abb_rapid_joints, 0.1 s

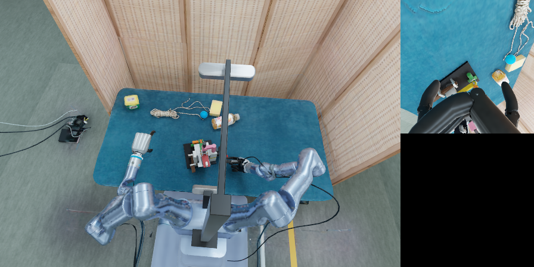R joints 50 -77 8 -102 -7 25 36, 338 -96 83, 45 89 8, 52 -18 -84, 88, tips -41 82 131, -51 153 137, -53 87 95, -55 85 65, -70 83 53. L joints 21 -100 -55 -95 -50 -36 190, 369 316 178, 37 -51 -77, 86 -11 49, 87, tips 29 82 135, 43 154 140, 38 76 82, 48 74 63, 62 70 51. Camera -155 32 1297, 47 2 -88, 8 -100 2
T_ROB_R: MoveAbsJ [49.9,-77.3,8.0,-102.5,-6.6,25.3,36.3], vmax, fine, tool0;
T_ROB_R: g_MoveTo 88.4;
T_ROB_R: Set_thumb [-41.3,82.3,131.1];
T_ROB_R: Set_index [-51.0,153.5,136.6];
T_ROB_R: Set_middle [-52.5,86.9,95.1];
T_ROB_R: Set_ring [-55.1,84.7,64.8];
T_ROB_R: Set_little [-70.4,82.8,53.1];
T_ROB_L: MoveAbsJ [20.9,-99.5,-55.3,-95.0,-49.6,-36.1,189.7], vmax, fine, tool0;
T_ROB_L: g_MoveTo 87.3;
T_ROB_L: Set_thumb [29.2,81.7,135.4];
T_ROB_L: Set_index [43.2,154.0,140.1];
T_ROB_L: Set_middle [38.2,76.0,82.4];
T_ROB_L: Set_ring [48.3,74.5,63.3];
T_ROB_L: Set_little [62.4,70.0,51.2];

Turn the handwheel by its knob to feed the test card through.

T_ROB_R: MoveAbsJ [51.3,-80.0,8.3,-97.0,-6.0,22.5,36.5], vmax, fine, tool0;
T_ROB_R: g_MoveTo 93.7;
T_ROB_R: Set_thumb [-41.2,82.5,131.0];
T_ROB_R: Set_index [-51.1,153.0,136.7];
T_ROB_L: g_MoveTo 91.5;
T_ROB_L: Set_thumb [29.2,82.0,135.2];
T_ROB_L: Set_index [43.3,153.5,140.1];
T_ROB_L: Set_little [62.3,70.0,51.1];
